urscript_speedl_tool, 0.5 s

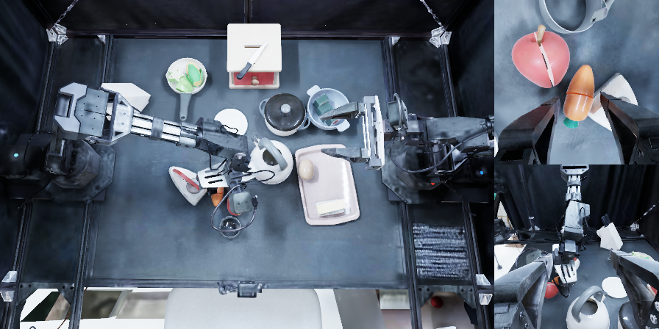R 165 762 286, -100 0 1, 1 -2 100, 64. L -72 1018 222, -25 94 -25, -91 -31 -27, 47. Camera 1058, 0 96 28, 100 0 0

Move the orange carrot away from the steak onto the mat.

speedl(in_tool([0.000, 0.000, 0.000, 0.00, 0.00, 0.00]), a=5) # right
rq_move(0) # right
speedl(in_tool([0.000, 0.000, 0.010, 0.00, 0.00, 0.00]), a=5) # left
rq_move(73) # left
